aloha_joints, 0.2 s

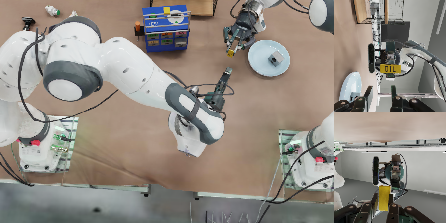R joints 20 45 -3 -95 50 61 28, 323 -194 181, -92 39 0, -39 -92 0, 19. L joints -69 45 -23 -105 121 94 124, 235 -181 168, 91 -41 -3, 4 2 100, 29. Camera -250 19 1061, 34 2 -94, 6 -100 0
[-1.202, 0.780, -0.402, -1.838, 2.104, 1.648, 2.160, 0.35, 0.352, 0.791, -0.051, -1.666, 0.874, 1.069, 0.487, 0.22]

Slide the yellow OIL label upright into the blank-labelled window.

[-1.209, 0.786, -0.390, -1.800, 2.099, 1.628, 2.214, 0.36, 0.352, 0.791, -0.051, -1.666, 0.874, 1.069, 0.487, 0.00]
